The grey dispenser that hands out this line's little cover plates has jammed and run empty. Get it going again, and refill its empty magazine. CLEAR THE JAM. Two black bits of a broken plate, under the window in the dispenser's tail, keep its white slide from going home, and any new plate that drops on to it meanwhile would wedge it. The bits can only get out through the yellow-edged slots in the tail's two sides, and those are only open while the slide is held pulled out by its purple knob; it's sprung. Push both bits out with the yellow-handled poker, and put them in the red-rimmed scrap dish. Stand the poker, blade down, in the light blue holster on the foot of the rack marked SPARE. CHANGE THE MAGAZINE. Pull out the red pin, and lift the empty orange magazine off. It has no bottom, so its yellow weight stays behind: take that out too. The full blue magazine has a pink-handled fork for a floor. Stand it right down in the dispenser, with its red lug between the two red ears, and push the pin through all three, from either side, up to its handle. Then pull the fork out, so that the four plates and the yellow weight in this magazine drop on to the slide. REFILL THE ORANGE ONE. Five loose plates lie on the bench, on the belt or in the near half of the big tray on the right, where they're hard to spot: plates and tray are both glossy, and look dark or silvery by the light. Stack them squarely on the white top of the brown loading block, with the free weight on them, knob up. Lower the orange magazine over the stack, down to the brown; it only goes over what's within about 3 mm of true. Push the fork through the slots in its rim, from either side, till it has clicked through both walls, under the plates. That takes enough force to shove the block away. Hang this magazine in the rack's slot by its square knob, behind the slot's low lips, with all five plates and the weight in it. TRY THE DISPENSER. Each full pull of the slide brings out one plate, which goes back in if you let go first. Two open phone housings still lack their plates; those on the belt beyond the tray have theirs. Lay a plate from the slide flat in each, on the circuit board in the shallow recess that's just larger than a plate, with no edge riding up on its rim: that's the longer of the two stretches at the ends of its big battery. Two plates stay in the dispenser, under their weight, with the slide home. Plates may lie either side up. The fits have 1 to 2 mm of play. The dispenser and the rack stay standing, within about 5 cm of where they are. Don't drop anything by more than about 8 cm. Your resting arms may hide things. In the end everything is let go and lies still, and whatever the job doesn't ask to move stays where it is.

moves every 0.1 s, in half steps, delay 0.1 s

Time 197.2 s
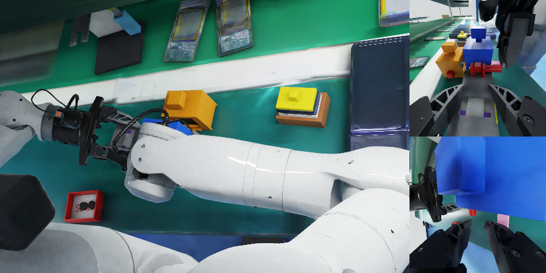C555 R372688332441575529571566475027e486650294 L366692352584551483478502402046e304615298

R516500497493496491500 L493520489497500506500
R516498497493496491500 L493520489497500506500
R510498501497498494500 L493520489496500504500
R508498499497498494500 L493520489496500504500
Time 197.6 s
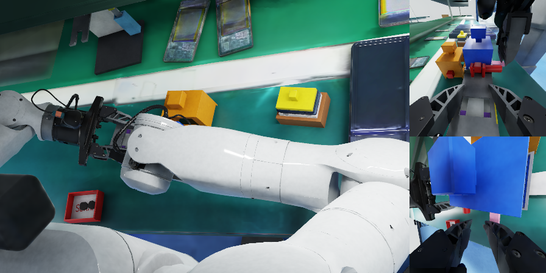C555 R375689331445580523576559474027e486649296 L366692352584552483478503402046e304615298

R512502497495496492500 L493520489496500504500
R510500499495496494500 L493520489496500504500
R510500499495498494500 L493520489496500504500
R510500499495498494500 L493520489496500504500
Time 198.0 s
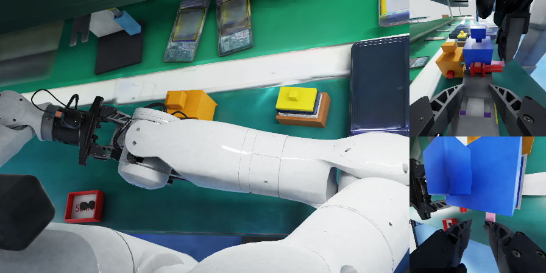C555 R377689330448583519579555474027e486648297 L366692352584552483478503402046e304615298

R508500499497498494500 L493520489496500504500
R508500501497498494500e504482518 L493520489496500504500
R508500499495496494500e504480522 L493520489496500504500
R510502503497498494500 L493520489494500505500
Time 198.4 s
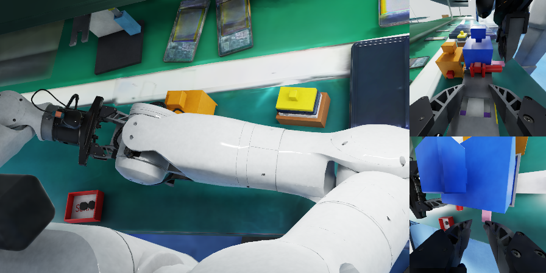C555 R379689329451586515582551474027e486646300 L366692352584552483478503402046e304615298

R510504501497498494500 L493520489494500505500
R510504497495498494500 L493520489496500504500
R506502499e504482518 L493520489496502504500
R506502499498498496506e504478520 L493520489496502504500
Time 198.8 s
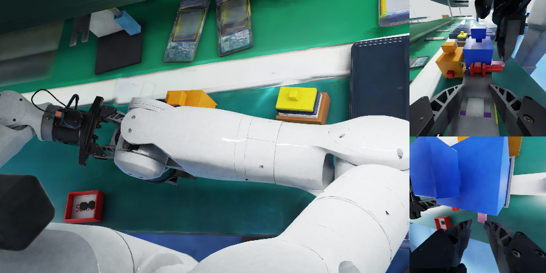C555 R380690328454588512584548473027e486644302 L366692352584551482478502402046e304615298

R512504501497496494506 L493520489497500506500
R512506501497498492500 L493520489497500506500
R508504501 L493520489496500504500
Re503486512 L493520489496500504500
